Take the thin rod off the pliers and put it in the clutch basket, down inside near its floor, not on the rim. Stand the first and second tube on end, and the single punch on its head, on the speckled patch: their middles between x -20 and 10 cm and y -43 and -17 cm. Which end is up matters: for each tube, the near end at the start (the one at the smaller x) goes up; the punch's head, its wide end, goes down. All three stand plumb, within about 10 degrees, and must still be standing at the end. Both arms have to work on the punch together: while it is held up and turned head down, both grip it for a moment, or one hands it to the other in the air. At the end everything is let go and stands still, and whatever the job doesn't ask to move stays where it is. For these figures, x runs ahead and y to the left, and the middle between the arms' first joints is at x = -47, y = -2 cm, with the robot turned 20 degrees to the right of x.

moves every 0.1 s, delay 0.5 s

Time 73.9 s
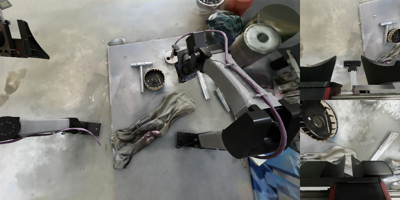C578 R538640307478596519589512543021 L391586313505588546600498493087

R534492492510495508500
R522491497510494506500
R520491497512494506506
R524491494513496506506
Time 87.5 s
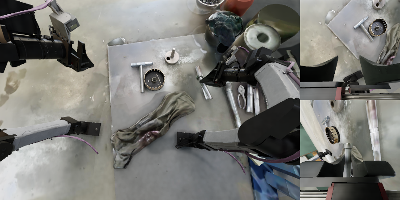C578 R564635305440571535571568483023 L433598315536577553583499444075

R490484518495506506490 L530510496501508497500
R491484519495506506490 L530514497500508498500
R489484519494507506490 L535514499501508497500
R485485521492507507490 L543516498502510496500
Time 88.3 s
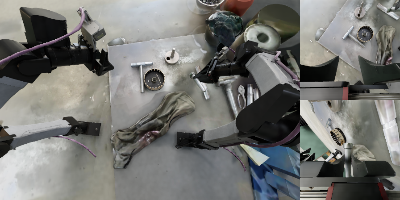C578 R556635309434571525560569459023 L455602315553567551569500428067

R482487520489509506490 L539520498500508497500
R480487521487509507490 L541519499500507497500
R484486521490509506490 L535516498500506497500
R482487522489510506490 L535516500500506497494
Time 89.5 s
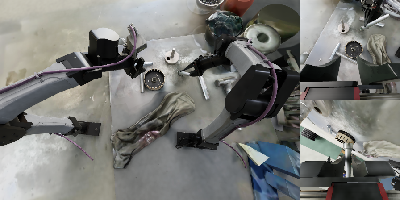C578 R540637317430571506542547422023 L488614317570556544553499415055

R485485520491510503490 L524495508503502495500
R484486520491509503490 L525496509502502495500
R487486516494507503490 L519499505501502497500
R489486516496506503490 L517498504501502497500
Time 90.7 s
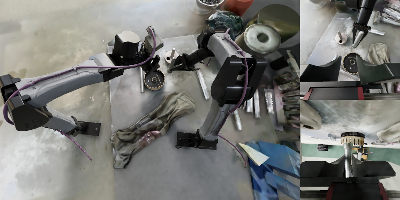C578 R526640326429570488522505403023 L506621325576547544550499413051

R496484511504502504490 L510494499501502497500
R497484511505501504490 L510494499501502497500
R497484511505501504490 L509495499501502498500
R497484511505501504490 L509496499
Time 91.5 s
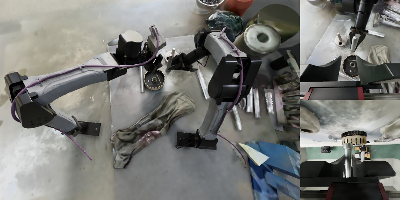C578 R523640327430570486518498402023 L509621326578546543550498413051

R500496502
hold
hold
hold
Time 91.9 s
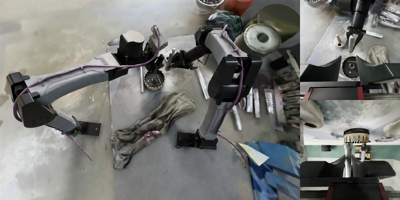C578 R523638329428568488517501401023 L511621326579545542548498412051

hold
L503502502
L507502502
L516505505
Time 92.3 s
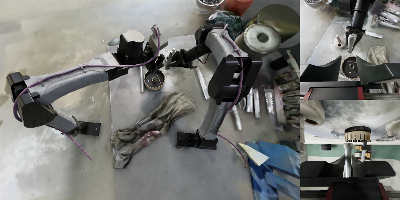C578 R522636330427567489517502401023 L511620326579545542548498412051

L521507507
L517507507
L513506507
L510503508
L509502508
L507504507
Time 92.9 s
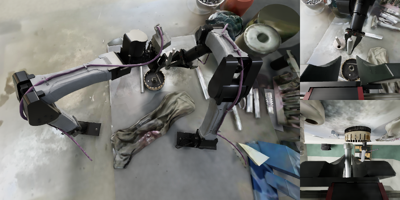C578 R522636330427567489517502401023 L515621327580544542547498412051

L505506506499498502500
L502506504499498502500
L502505504499498502500
L503504505499498502500
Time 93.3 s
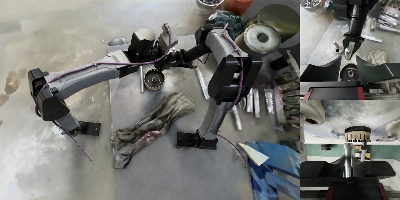C578 R522636330427567489517503402023 L521621328581543541546498411051

L503504505499498502500
L501505504499497502488
L499505503499497502488
L498505503500498502460
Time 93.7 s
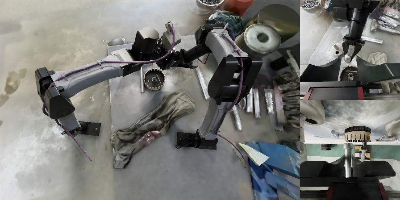C578 R522636330427567489517503402023 L524622330581543541546497411051

L497505503500498502461
L497505502499498502478
L497505501499499502482
L497505501499499502482
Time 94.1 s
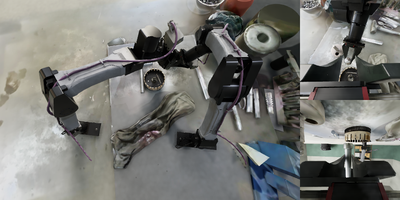C578 R522636330427567489517503402023 L526621331581543541546497411043

L498505500499499501482
L498505500
L498505500
L498505500
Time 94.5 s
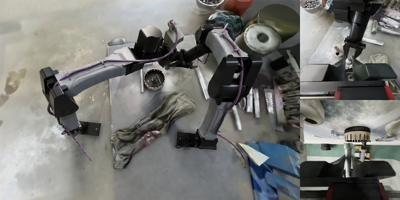C578 R522636330427567489518503402023 L526621331580543542547498412020

L498505500
L498505500
L498505500
L498505500
L498505500
L498505500
L498505500
L498504500
L498503500
L499503500
L499502500
R499498500
R499498500
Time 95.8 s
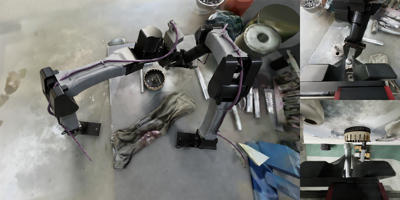C578 R522636330427567488518502402023 L526622331580543542548498412020

R499497500500501501526
R499497499500501501526
R500498499500501500522
R502502498 L505480503504501496490
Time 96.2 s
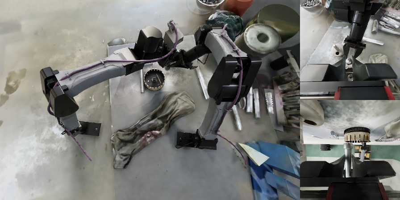C578 R522637330427568488518502402023 L526622331580544542548497412020

R503503497500499496500 L505468503505501494490
R503503497500499496500 L505468503505501494490
R503503497500499497500 L505468503505501494490
R507499498500499497500 L505469503505501494490
R511495499 L504471502504501495490
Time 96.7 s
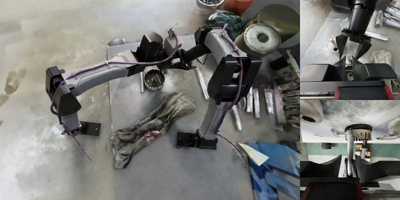C578 R521635330425565489516502401047 L524631330576551540548496413020

R521485501501499498500 L502477501503500496490
R530476506504499499500 L500483500503500498490
R528480507506499499500 L500489500
R531487501510497499500 L500494500
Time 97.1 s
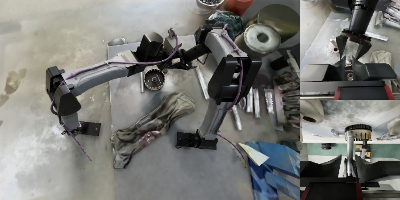C578 R521635330426566489516502401048 L524630330577550541549496413020

R533490493512495499500
R535486489515495499500 L499502500
R538484485518495498500 L497505502
R538487480519494497500 L494508505
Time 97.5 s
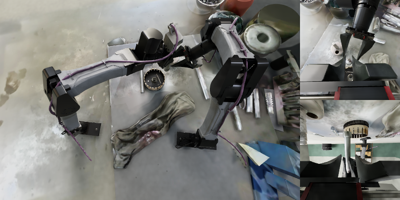C578 R527628330426567489515500401048 L525624331579545542548497413020

R532493482517494497500 L493509505499500500490
R533496482517494496500 L489515509
R534497481518494495500 L483523513
R531498483516494495500 L481528512497501501490
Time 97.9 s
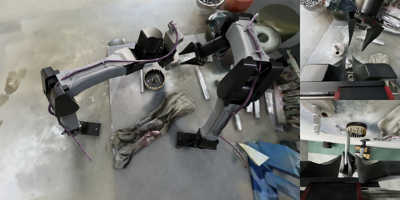C578 R538623329427568497516512402048 L525623331579545542548498412020

R533498482517494494500 L480531511497501502490
R535500481517494493500 L481532510496502502490
R532501482515495494500 L484529507497502502490
R535502482516495492500 L486529506497502501490
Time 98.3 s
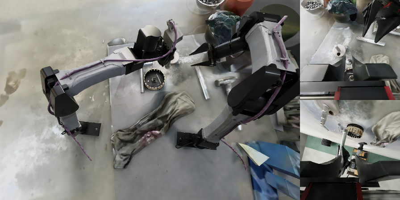C578 R547618324429570507518528406048 L525622333580542543548498412020

R536503481516494491500 L486533504496502502490
R533504482514495491500 L487534501496502502490
R534505482515495490496 L490535499496502503490
R535506480515495488500 L492536498495502503490
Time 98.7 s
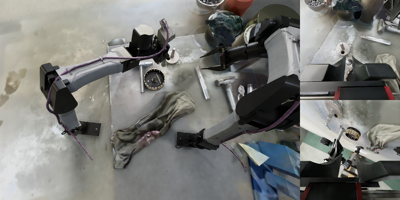C578 R558615319433571519521543412048 L520626339580541544549498413020

R533506481513495489500 L494535496495502503490
R535506481512495488500 L495537496495502504490
R537508481512495487500 L494541496495501504490
R534509482511495488500 L494542496495501504490
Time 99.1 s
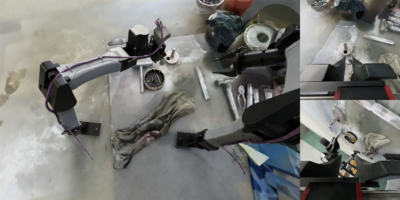C578 R571613313440573532527556422047 L517629343581539545549497413020

R535510481511495486500 L494545496494501505490
R536511480511494485500 L494546496493501506490
R533511481509495486500 L494545496494501505490
R533513480508494485500 L495545496494501505490
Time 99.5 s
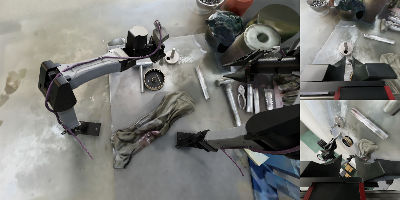C578 R582612307448574543534564431045 L516629343582537544549498413020

R535514480508493484500 L494546496493501506490
R532514481507494485500 L494545496493501506490
R533517480507493484500 L494545496493501506490
R533519479506492483500 L494545496493501506490
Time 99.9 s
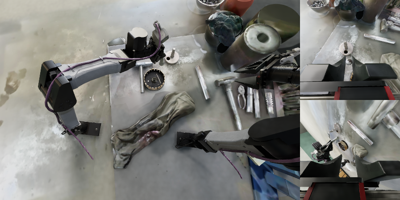C578 R594613301459575552544566439045 L516630343582536545549498413020

R529518481505493485500 L494545496493501506490
R529520481504492484495 L495541497494500506532
R530522480504491483495 L496531497495500504532
R527521482503492484500 L498517498497500502525
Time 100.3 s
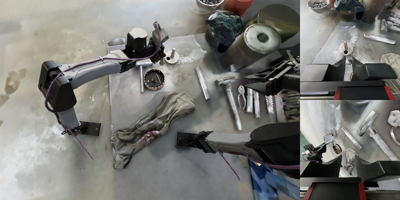C578 R604614296469576558555563446045 L516630343582536545548498413020

R527524481502492484500 L497517497497500503500
R528527481501491483500 L497516498497500503500
R525526481500492485500 L497514498497500503500
R524528480499491485500 L495509497498499502500
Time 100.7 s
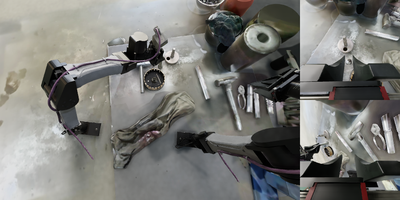C578 R615619290482576562569555453041 L515637343581539543548496412038

R526531480499490483500 L492504496
R523529482499491485500 L493498496
R521532481498490485500 L486486494
R521536482498489484500 L479474491502498498500
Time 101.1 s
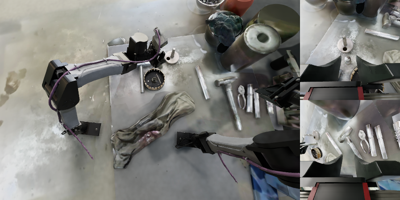C578 R625625284493576565580543459040 L515639342581540542548496412051

R516533484497491488500 L481466492504498497500
R509537486496490489500 L481449492506498494500
R507541488496489488500 L476447489506498495500
R504544488496489490500 L474450488505498495500
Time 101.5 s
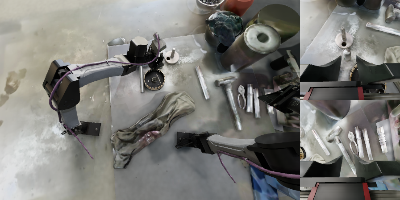C578 R633631279503575566590527465040 L512646340579545541548494412051

R500533490496492495500 L475450489505497495500
R498523493497495499500 L477455489504498496500
R498519495497497501500 L479460489503498497500
R498518495498498503500 L482463491504498497500
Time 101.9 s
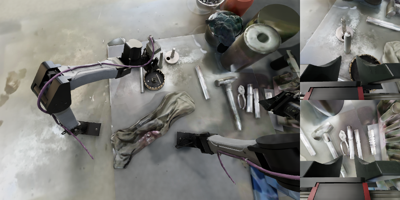C578 R639638276512574566596510472040 L505644336578548541550494413051

R497517495498499503500 L488468493504499497500
R497517495498499504500 L490471494503499497500
R497515497498499504500 L490473495503499497500
R498510498 L490474495503499497500
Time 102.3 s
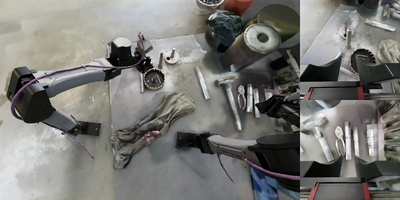C578 R641644274514574566598500479040 L496635332577546544552494415051

R498505499 L492473495503499497500
R499502499 L492473495503499497500
R498501499 L492473495503499497500
L492473496504499497500
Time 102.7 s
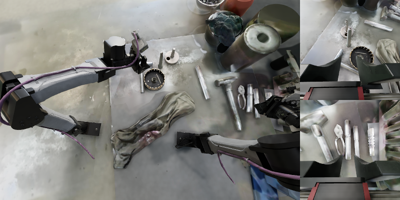C578 R640646273513575565598501480040 L492631330577545545553494415051

L494475497504499497500
L496478497503499497500
L497480498503499498500
L497481498503499498500
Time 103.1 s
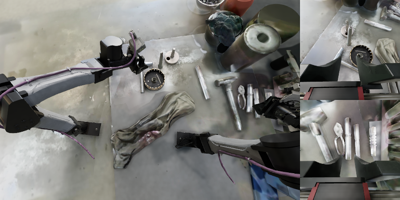C578 R640647273512576564598502480040 L490630329577546545553494415051

L498480499503499497500
L498479499503499497500
L498482499503499498500
L499489500
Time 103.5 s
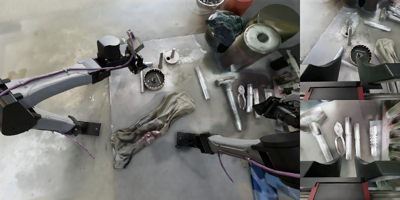C578 R640648273511576564598502480040 L489628329577545546553495416051

L500496501
hold
hold
R499507498500500500494
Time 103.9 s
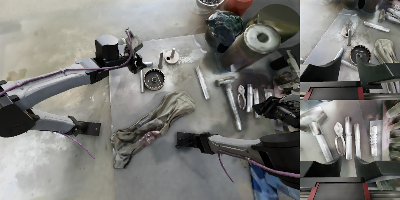C578 R640648273511576564598502480040 L488625328577543546553495416051

R497514495500499500494
R498518496
R500518499
R502511501
R502509502
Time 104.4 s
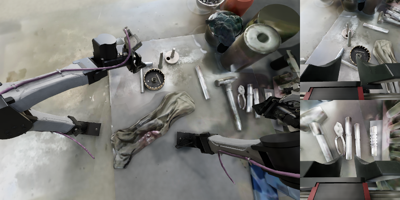C578 R640648273511576564598502480040 L488623328578542547553495416051

R504508502502499498500
R503509502
R502506502
R502504503
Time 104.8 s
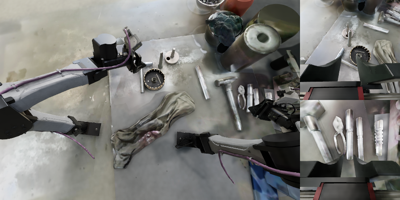C578 R638654271510577564598504480035 L488623328577542547554495416051

R504504504
R504506504
R503507503
R503504503
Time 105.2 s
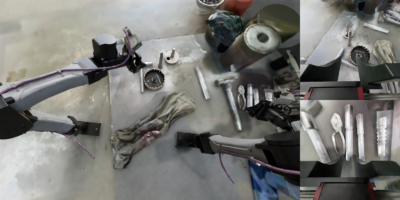C578 R638657270510577564598504480035 L488623328577542547554495416051

R502501503
R503499503
R503498504
R503498504
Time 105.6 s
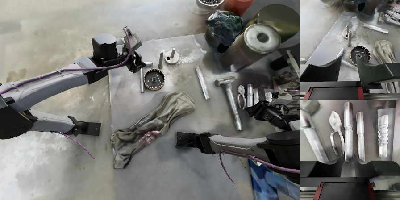C578 R639660271510577564598504480035 L488623328577542547554496416051

R503498504
R502498503
R501499503
R501499502
hold
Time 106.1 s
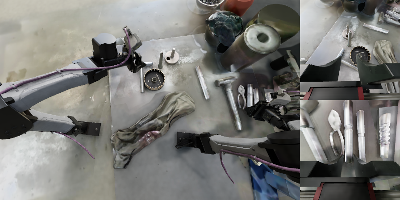C578 R639661271510577564598504480035 L488623328578542547554496416051

hold
hold
hold
R500499500500500499465
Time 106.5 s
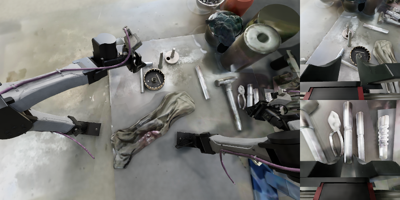C578 R639660271511576564598503480035 L488623328578542547554496416051

R500499500499500499465
R500500500499500500476
R500500500499500500475
R500500500500500500475
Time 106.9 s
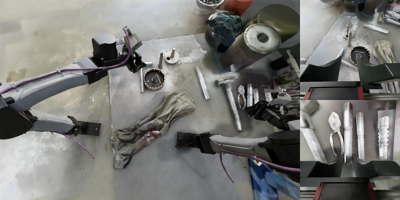C578 R639660271510575565598503481035 L488623328578542547554496416051

R500494500
R500489500
R499473501500501500490
R500456502500502500490
R497441508502506503490
R497430515505510505490
R492429522507513508490
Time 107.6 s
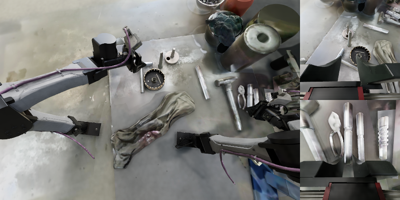C578 R639660271510575565598503481026 L488623328577542547554496416051

R487434524508514512490
R483440524508516515490
R481441525508516516490
R478440527508516516490
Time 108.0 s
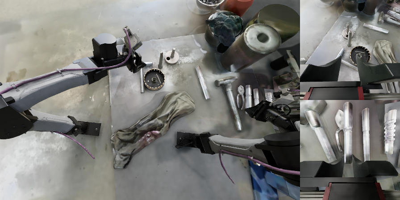C578 R634654270503579561597513478026 L488623328577542547554496416051

R476439528508516516490
R474442529507515517490
R471445529507515518490
R469449529506514519490
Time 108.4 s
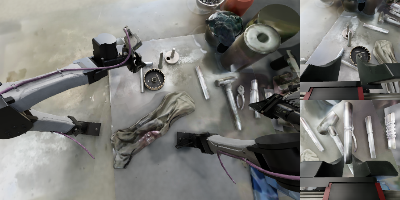C578 R627640274498579561589529465026 L488623328577542547554496416051

R467451529505514519490
R477457524506510513490
R476459524505509513490
R471460525504509515490
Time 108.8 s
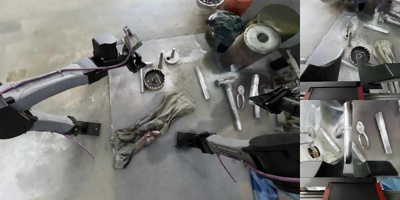C578 R619630280491578561575546453026 L488623328577542547554496416051

R475464523505507512490
R472465524504507513490
R468465525502508515490
R471466523503506512490
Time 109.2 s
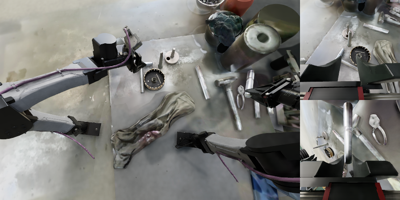C578 R610623286482577561559558444026 L488623328577542547554496416051

R469467524502506514490
R467468525500506515490
R470470523501505513490
R468472524499505515490
